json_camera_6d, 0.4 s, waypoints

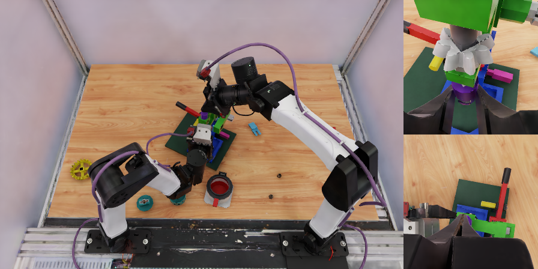R 6 -80 851, -81 3 58, 32 -82 49, 0. L 9 7 995, 19 -77 61, 98 15 -11, 25. Camera 954, -2 -52 -86
{"right": {"position": [0.006, -0.080, 0.851], "rotation": [-0.488, -0.579, -0.654, 0.316, -0.815, 0.486], "gripper": 0.000}, "left": {"position": [0.009, 0.007, 0.995], "rotation": [0.012, -0.617, -0.787, 0.982, 0.155, -0.107], "gripper": 0.025}}

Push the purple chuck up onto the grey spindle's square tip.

{"right": {"position": [0.011, -0.063, 0.870], "rotation": [-0.524, -0.599, -0.606, 0.324, -0.798, 0.508], "gripper": 0.000}, "left": {"position": [0.010, 0.005, 0.994], "rotation": [0.012, -0.615, -0.789, 0.984, 0.147, -0.099], "gripper": 0.010}}
